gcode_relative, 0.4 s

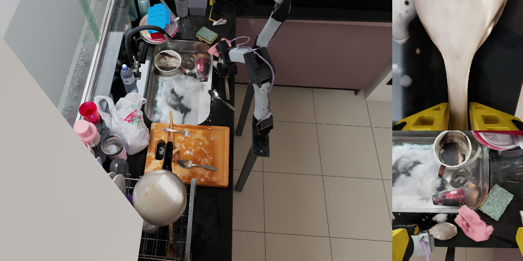R 276 -269 310, 46 1 -89, 4 -100 1, 94. L 182 -119 13, 3 -23 -97, -99 -14 0, 18. Camera 265 912 1379, 3 -45 -89, -100 -7 0

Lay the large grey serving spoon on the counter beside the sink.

T2 G91 G1 X0.2 Y0.2 Z-0.5 A0.3 B0.0 C-0.1 S32.6
